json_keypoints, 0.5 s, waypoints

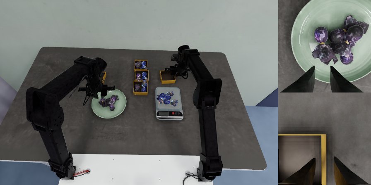R 563 -230 28, 26 16 -95, 8 -99 -14, 25. L 342 195 106, 0 0 -100, 5 -100 0, 21. Camera -105 -11 827, 55 0 -83, 1 -100 0
{"right": {"points": [531.5, -249.3, 141.9, 560.9, -208.0, 30.9, 564.7, -252.5, 24.5]}, "left": {"points": [342.1, 195.8, 226.1, 342.6, 174.9, 106.2, 340.7, 215.8, 106.0]}}

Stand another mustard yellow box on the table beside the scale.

{"right": {"points": [531.4, -249.5, 141.8, 561.9, -220.4, 29.0, 563.6, -240.1, 26.2]}, "left": {"points": [342.2, 195.8, 226.0, 342.9, 169.6, 106.0, 340.5, 221.3, 105.9]}}
